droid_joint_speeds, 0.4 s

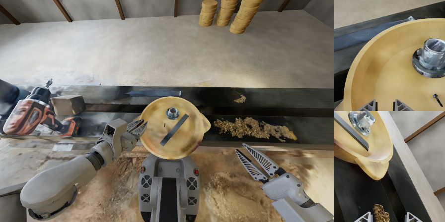R joints -122 -45 20 -115 -11 9 22, 274 -302 110, 85 39 -35, 50 -40 77, 32. L joints 65 48 24 -116 -66 54 19, 386 134 92, 70 -33 -63, -43 -90 0, 16. Base. Camera 215 3 563, 45 4 -89, 4 -100 -2

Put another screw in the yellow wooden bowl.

[0.00, 0.00, 0.00, 0.00, 0.00, 0.00, 0.00, 0.72, 0.33, 0.41, -0.27, -0.04, 0.01, -0.28, -0.36, 0.87, 0.000, 0.000, 0.000]
